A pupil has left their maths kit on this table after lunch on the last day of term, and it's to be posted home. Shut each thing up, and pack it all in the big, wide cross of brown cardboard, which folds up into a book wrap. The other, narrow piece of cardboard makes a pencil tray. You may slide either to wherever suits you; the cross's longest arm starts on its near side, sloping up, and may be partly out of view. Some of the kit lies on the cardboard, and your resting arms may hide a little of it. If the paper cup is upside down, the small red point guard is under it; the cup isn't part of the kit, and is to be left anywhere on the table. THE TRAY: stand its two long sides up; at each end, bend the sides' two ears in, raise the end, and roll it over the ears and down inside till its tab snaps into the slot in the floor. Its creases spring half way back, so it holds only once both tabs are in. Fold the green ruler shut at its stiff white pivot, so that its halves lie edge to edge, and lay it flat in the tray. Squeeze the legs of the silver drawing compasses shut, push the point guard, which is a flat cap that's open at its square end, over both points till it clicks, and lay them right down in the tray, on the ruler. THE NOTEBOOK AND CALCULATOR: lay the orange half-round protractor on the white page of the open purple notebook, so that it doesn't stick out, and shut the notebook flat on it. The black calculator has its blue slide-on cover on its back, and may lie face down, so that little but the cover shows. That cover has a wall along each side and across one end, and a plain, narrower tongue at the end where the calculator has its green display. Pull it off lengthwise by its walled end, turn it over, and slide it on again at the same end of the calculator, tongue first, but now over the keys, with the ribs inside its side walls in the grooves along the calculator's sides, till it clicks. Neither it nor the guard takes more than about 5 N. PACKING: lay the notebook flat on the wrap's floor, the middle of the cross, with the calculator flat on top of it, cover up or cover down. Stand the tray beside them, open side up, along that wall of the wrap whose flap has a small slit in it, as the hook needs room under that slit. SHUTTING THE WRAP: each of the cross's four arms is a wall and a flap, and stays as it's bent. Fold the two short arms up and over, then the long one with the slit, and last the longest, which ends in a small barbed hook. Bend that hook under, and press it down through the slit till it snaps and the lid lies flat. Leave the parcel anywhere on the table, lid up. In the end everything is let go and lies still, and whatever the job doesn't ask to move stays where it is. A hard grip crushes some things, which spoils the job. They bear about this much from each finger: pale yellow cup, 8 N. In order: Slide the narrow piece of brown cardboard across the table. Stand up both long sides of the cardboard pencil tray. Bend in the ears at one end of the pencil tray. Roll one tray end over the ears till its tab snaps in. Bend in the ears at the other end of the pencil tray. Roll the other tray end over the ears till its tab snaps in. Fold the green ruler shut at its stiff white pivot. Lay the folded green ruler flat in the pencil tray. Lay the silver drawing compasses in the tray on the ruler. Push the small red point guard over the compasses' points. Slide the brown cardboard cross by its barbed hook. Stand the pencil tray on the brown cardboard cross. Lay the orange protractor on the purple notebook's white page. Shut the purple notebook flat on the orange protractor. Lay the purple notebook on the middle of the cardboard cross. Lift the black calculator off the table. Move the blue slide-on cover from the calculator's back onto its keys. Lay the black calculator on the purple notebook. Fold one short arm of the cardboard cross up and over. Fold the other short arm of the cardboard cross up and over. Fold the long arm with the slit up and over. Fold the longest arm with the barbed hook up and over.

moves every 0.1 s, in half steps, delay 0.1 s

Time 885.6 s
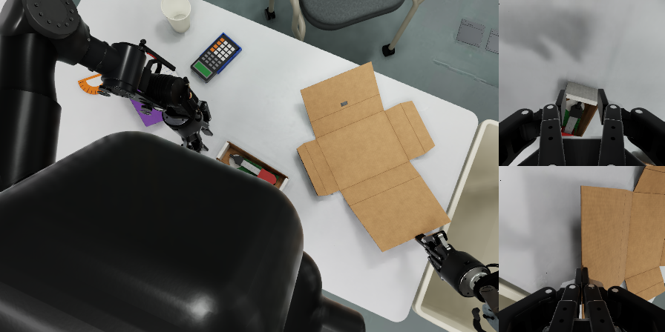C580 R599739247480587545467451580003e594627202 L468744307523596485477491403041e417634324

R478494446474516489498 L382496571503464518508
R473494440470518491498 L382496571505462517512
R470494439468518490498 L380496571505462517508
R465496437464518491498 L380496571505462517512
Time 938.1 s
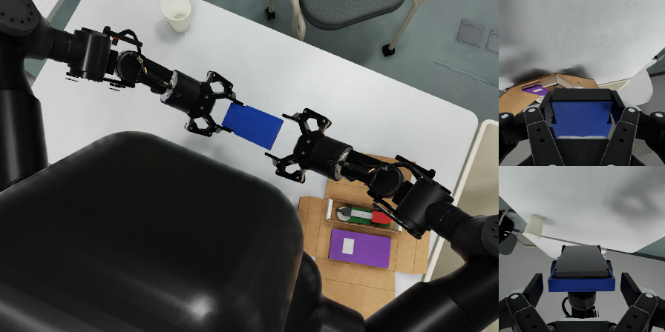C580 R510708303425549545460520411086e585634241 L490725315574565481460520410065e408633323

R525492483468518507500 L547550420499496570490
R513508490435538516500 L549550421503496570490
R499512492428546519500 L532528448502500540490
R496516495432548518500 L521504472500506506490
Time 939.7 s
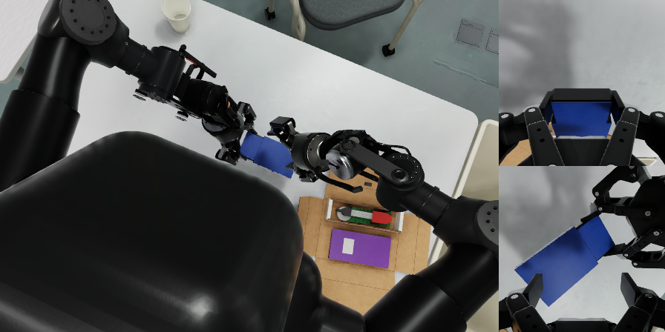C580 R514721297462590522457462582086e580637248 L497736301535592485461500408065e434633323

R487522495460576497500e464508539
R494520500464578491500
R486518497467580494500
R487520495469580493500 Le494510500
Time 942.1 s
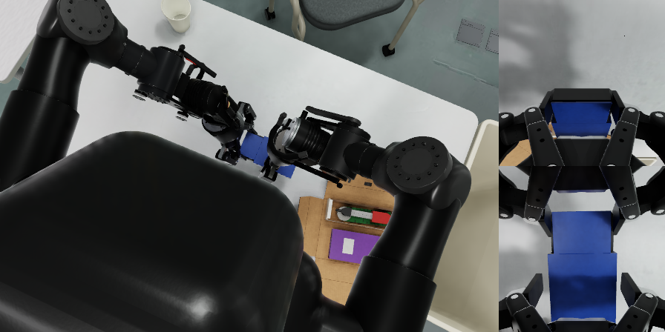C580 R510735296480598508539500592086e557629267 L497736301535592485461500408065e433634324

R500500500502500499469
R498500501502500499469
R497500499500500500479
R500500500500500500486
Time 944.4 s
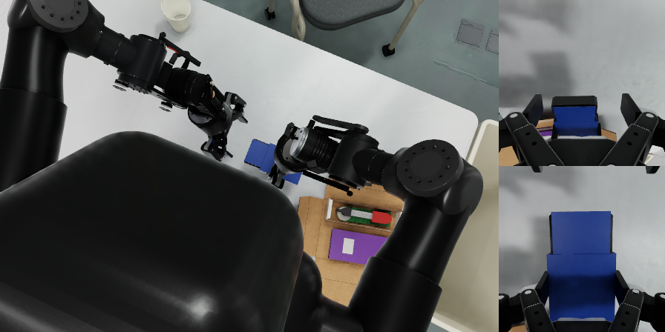C580 R516737289480598508537500593071e561627265 L489729304535592485461500408087e425628325

R538504471500496500490 L490494506
R547506463500494500490
R560510451
R537506469500498500490
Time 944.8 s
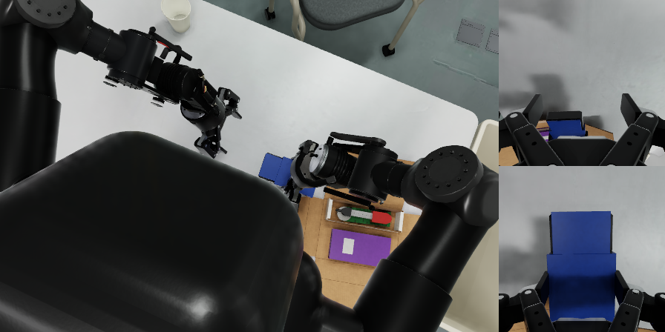C580 R523738283480598507533500594071e566625262 L488728305536592486462500408087e423626325

R536506468
R545506457500496500490
R558510448499496498490
R537506469
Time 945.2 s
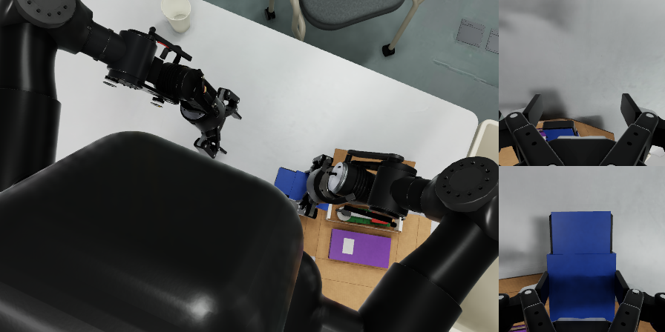C580 R532740275480598506530500595071e572624258 L488728305535592485461500408087e423626325

R536506468500498500490
R544508460501494502490
R557510448500496500490
R536506468
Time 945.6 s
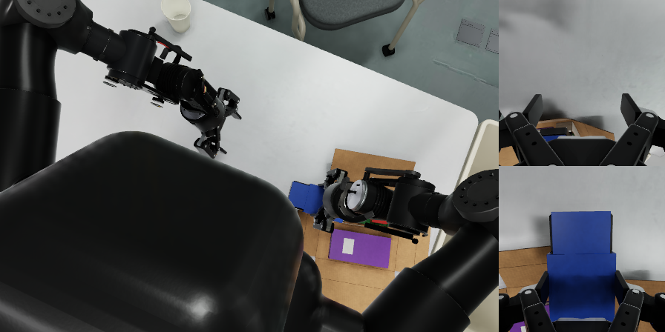C580 R541741268480598506527500596071e577623254 L488728305535592485461500408087e423626325

R536506466500500500490
R545508457500496500490
R558510446497496499490
R536506468e524502468
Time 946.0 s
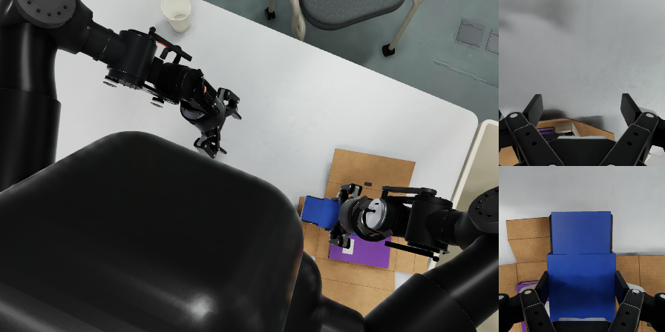C580 R550743258479598505523500597071e582622248 L488728305535592485461500408087e423626325

R537506469500498500490e523502467
R547508461500496500490
R558510448499498498490
R536506468
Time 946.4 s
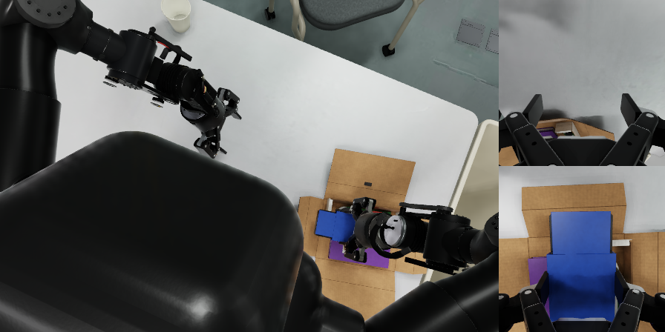C580 R559745250479598504520500598071e586622242 L488728305535592485461500408087e423626325

R536508468500498500490
R546510459500494500490
R557512448499496498490
R535520470
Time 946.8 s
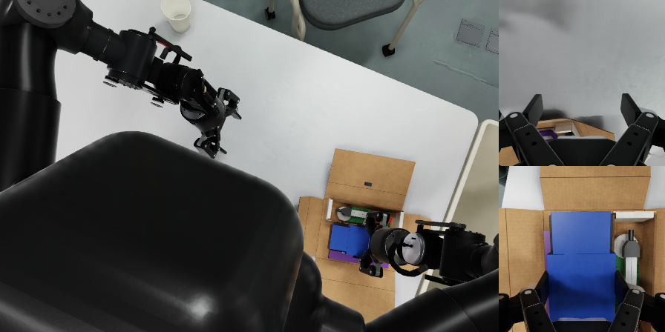C580 R567746243479598504516500599071e588623238 L488728305535592485461500408087e423626325

R517528484
R502532495
R497534499
R496526502
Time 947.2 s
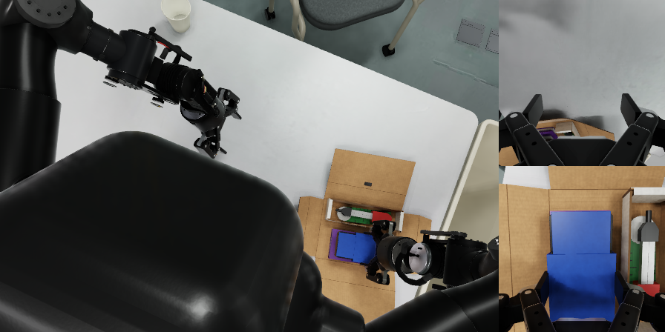C580 R570752241480598504517500599071e588627237 L488728305535592485461500408087e423626325

R496520502
R497510503e501510493
R498504501e503504492
R500500500500502500514
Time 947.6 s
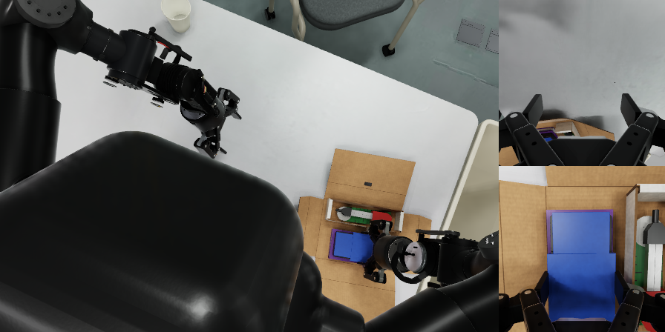C580 R569755241479598504516500599071e588631237 L488728305535592485461500408087e423626325

R500500500500500500509
R500500500500500500506
hold
hold
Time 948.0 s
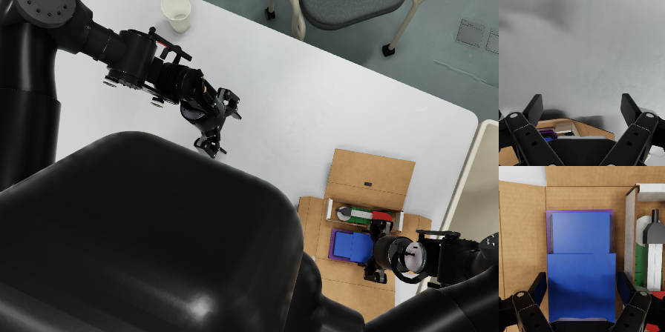C580 R569755241479598504517500599080e588630237 L488728305535592485461500408087e423626325

hold
R500486500
R500476500
R503476501
R504486498
R504488498
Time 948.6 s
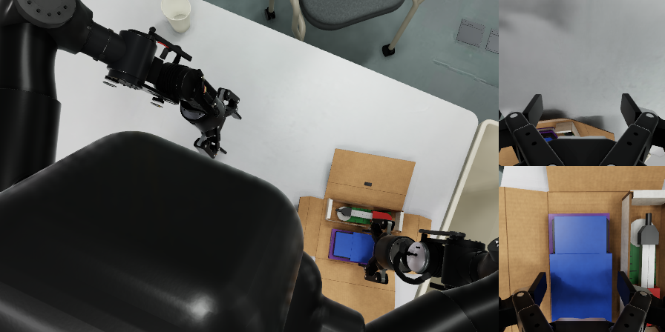C580 R569751241479598504517500599080e589627236 L488728305535592485461500408087e423626325

R504486498
R502486499
R502488499
R502488499
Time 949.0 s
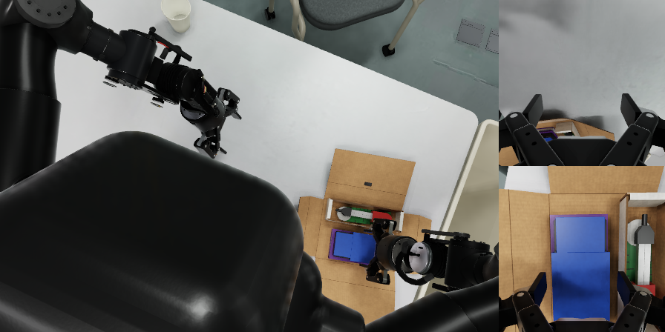C580 R569749241479598504517500599080e589625235 L488728305535592485461500408087e423626325

R504486498
R504490498
R504496498
hold
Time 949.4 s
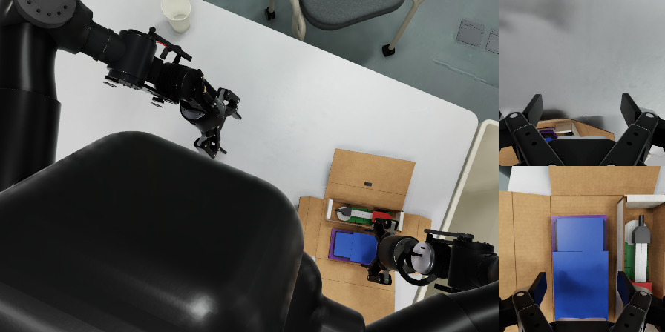C580 R569747241479598504517500599080e589623235 L488728305535592485461500408087e423626325

hold
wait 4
R540496503500500494487
R580492506497500488487
R602490510498502486479
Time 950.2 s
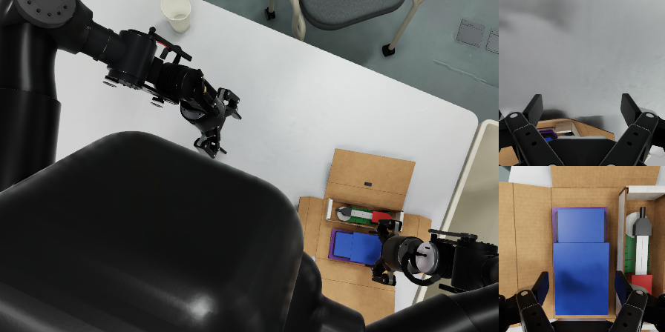C580 R574746241482598503516500599072e590622234 L488728305535592485461500408087e423626325

R600490511500500485486
R601490508500500485479
R599490509498500486486
R600494506498500486480
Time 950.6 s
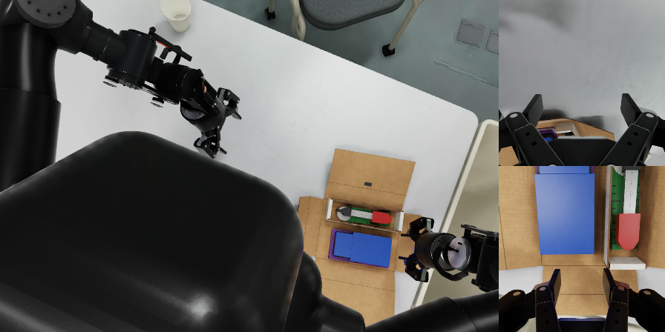C580 R595744242492600502517500599047e590621233 L488728305535592485461500408087e423626325

R597498505498500486486e504516490
R589514495499500503492e506550482
R578526494504502520500
R551522487501502513500
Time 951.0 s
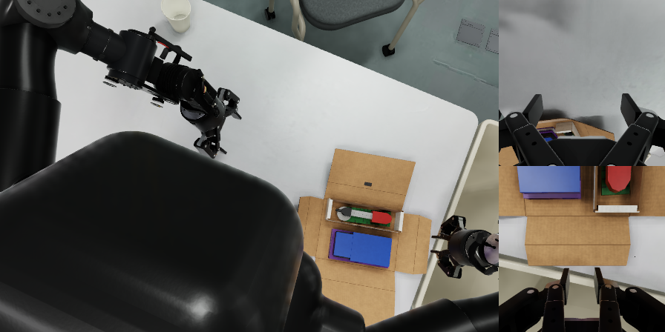C580 R616745243491600502517499599031e590629230 L488728305535592485461500408087e423626325

R518552492
R495582504
R474564500
R463528500
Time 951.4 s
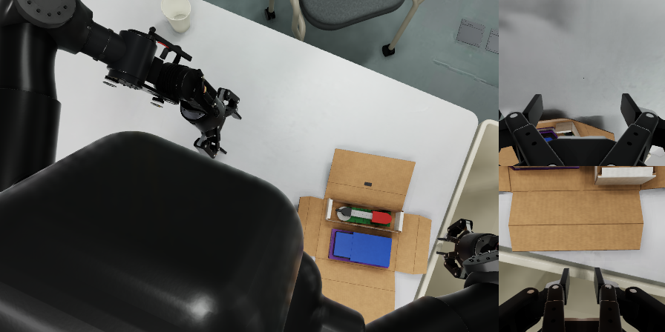C580 R617756242490600501517500598031e588641230 L488728305535592485461500408087e423626325

R465484510502498504500
R467458509502500506500
R470452512
R468458511
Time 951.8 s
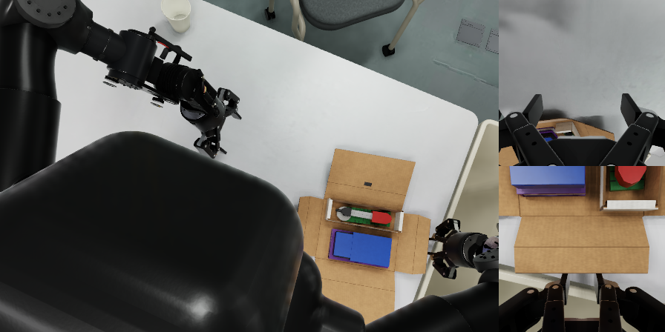C580 R610751243488599501517501599031e589634231 L488728305535592485461500408087e423626325

R460466512502500495500
R456468514500500489500
R448474515499500487500e504450494
R448478515499500483500e502462495
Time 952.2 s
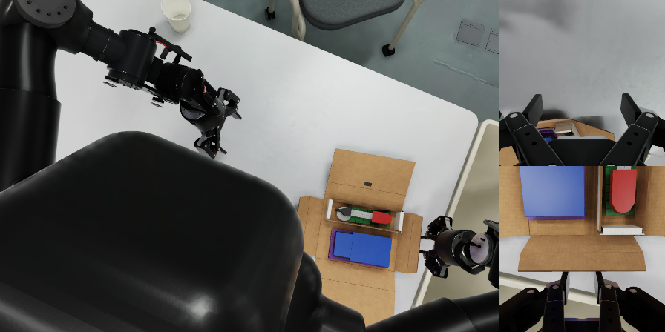C580 R603746244495600500517501599031e591624232 L488728305535592485461500408087e423626325

R452488514500500485500
R460494512500498485500
R463504511498498484500
R460510512498498484500
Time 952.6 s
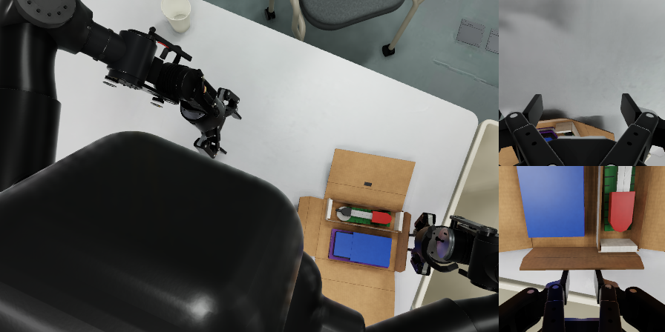C580 R596744245511599498518500598031e590620233 L488728305535592485461500408087e423626325

R462518512500498489500
R466522507500498494500
R478520505
R482518503
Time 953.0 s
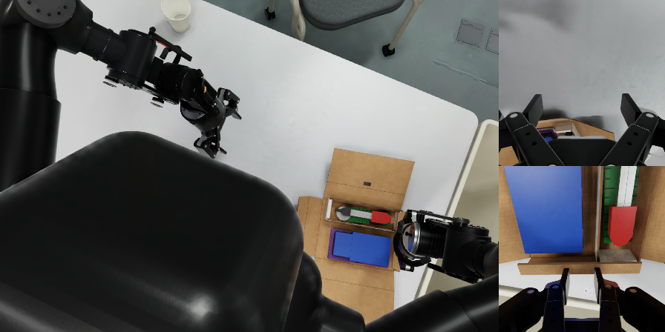C580 R591747246518598498517499599031e588622237 L488728305535592485461500408087e423626325

R484490504500500506500
R484464504500500511500
R451470512503500507500
R410488518503500507500
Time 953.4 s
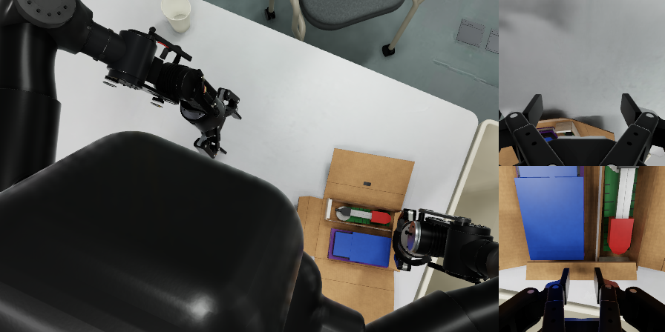C580 R588744246514599498517500599031e588621237 L488728305535592485461500408087e423626325

R377500521502498510500
R375504522502498510500
R371506519500498511500
R373504518500498511500
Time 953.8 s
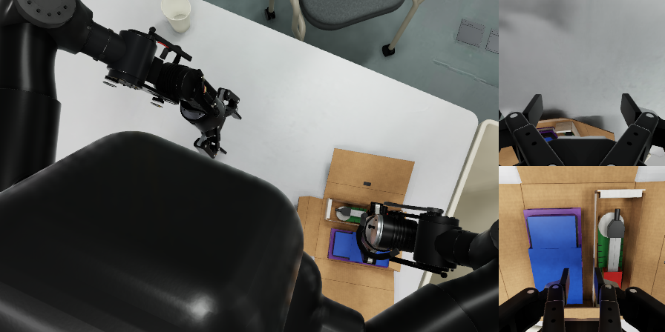C580 R566743250509600499518499598031e585625242 L488728305535592485461500408087e423626325

R370504520502498510500
R371506519502498510500e445540560
R372508516500496511500e427528574
R378506520501494508500
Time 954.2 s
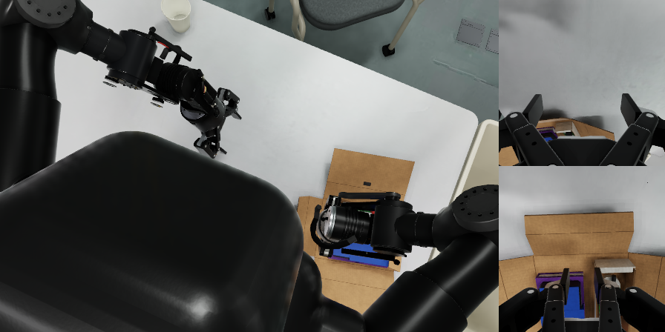C580 R538744254502600500519500598031e575634253 L488728305535592485461500408087e423626325

R393514518502496506500
R405522516
R445516508e447516529
R476504504e476502514
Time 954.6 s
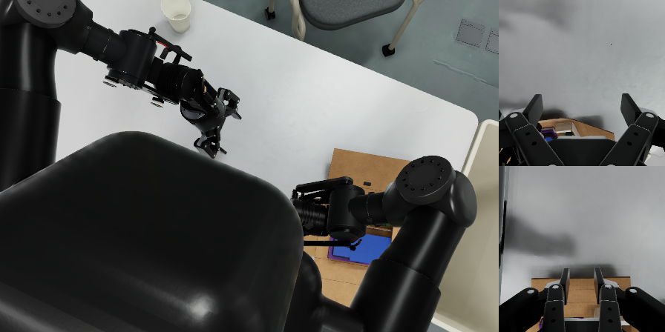C580 R521747257500600500517500599031e563638262 L488728305535592485461500408087e423626325

hold
hold
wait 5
R504538500
R509576501
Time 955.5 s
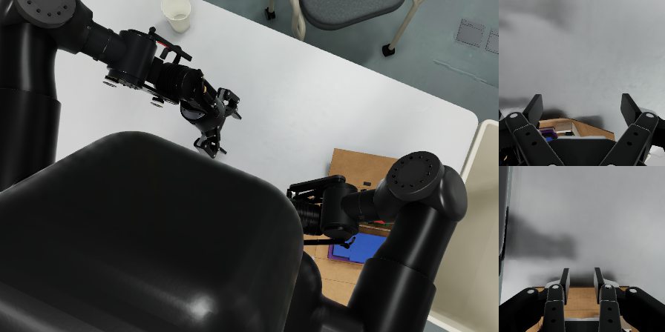C580 R521748258500600501517499599031e561639263 L488728305535592485461500408087e423626325

R518556490
R524518490e495496504
R532482493499502498500e505466511
R533460497500500496500
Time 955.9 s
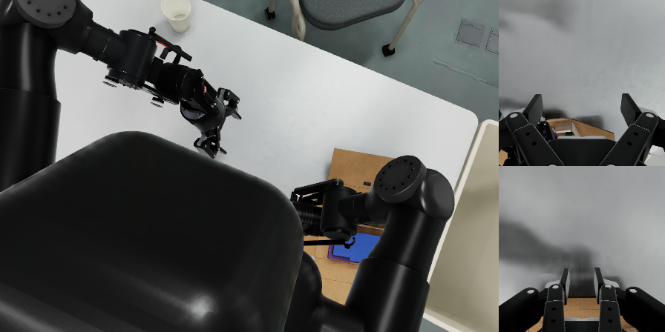C580 R525755257500600500517500598031e559641263 L488728305535592485461500408087e423626325

R538458497498500490500
R542462496498500486500
R542466496499500492500e498454512
R543470495e503448507
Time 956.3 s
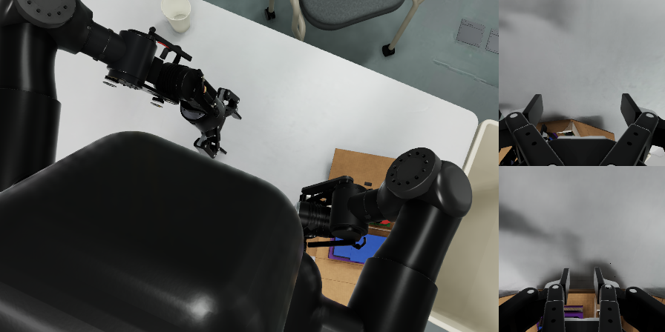C580 R532748256506600499517500599031e561634264 L488728305535592485461500408087e423626325

R552476496502500506500
R552480494504500514500
R549488493502502516500
R541494494502504516500
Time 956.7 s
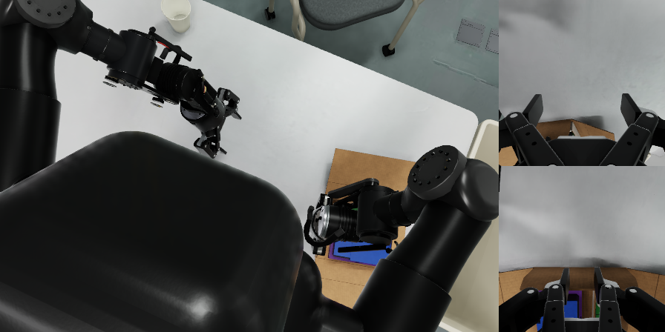C580 R540744255499600501516499599031e566626262 L488728305535592485461500408087e423626325

R536502494502504516500
R538510493502502516500
R534516494501502513500
R530520494499502509500
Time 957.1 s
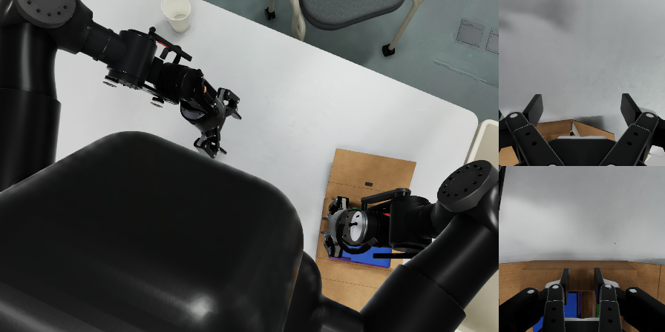C580 R547745254484599503517500599031e574623257 L488728305535592485461500408087e423626325

R520518496
R516516496
R511488500500502494500
R508462503498502490500
